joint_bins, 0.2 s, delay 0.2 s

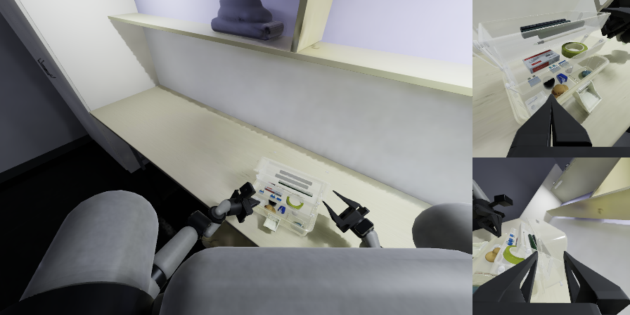R joints 23 44 0 -80 -2 -79 -10, 388 -250 169, 69 66 30, 41 -70 59, 44. L joints 16 34 -25 -111 -3 3 -37, 425 -19 76, 37 -85 -39, -92 -38 -3, 0. Torso joints 669. Base. Camera 62 58 683, 71 1 -71, 1 -100 0

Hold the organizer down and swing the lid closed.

130 133 141 117 112 128 120 210 129 128 128 128 127 127 130 0 128 128 128 128
